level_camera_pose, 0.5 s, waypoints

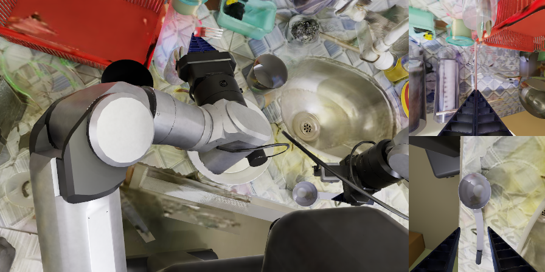R 552 750 86, -3 98 -19, 10 20 98, 46. L 140 613 395, -18 40 90, -98 4 -21, 3. Camera 842, 25 93 26, 97 -26 0
R638688272497598481510520598046 L535653349482540590402504479003

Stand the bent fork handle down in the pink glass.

L536675349482540590402504479000
